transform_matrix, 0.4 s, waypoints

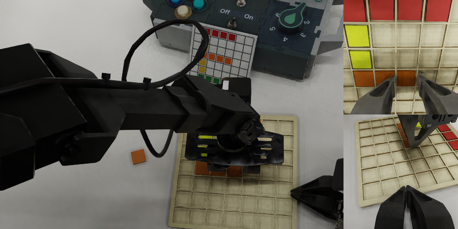R 190 -93 18, 23 81 -54, 96 -28 -1, 0. L 235 13 21, 0 0 -100, -6 -100 0, 28. Camera 0 4 729, 42 16 -89, 7 -99 -14
right matrix: 0.163 0.960 0.230 0.190 0.519 -0.281 0.807 -0.093 0.839 -0.013 -0.544 0.018; gripper: 0.000
left matrix: 0.998 -0.060 0.004 0.235 -0.060 -0.998 0.000 0.013 0.004 0.000 -1.000 0.021; gripper: 0.028

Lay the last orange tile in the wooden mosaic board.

right matrix: 0.169 0.959 0.226 0.190 0.530 -0.282 0.800 -0.094 0.831 -0.015 -0.556 0.016
left matrix: 1.000 0.003 0.003 0.236 0.003 -1.000 -0.003 0.036 0.003 0.003 -1.000 0.042; gripper: 0.048
